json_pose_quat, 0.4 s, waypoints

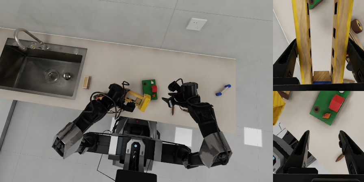R 361 -142 233, 26 50 -83, 64 -73 -24, 46. L 339 101 242, 41 -36 -84, -80 29 -52, 67. Camera 239 20 950, 18 3 -98, 13 -99 -1
{"right": {"position": [0.361, -0.142, 0.233], "rotation": [0.204, -0.905, -0.306, -0.214], "gripper": 0.046}, "left": {"position": [0.339, 0.101, 0.242], "rotation": [0.074, -0.528, 0.800, -0.277], "gripper": 0.067}}

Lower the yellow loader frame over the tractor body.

{"right": {"position": [0.382, -0.220, 0.170], "rotation": [0.044, -0.962, -0.226, -0.150], "gripper": 0.047}, "left": {"position": [0.345, 0.143, 0.224], "rotation": [-0.044, -0.721, 0.666, -0.187], "gripper": 0.026}}
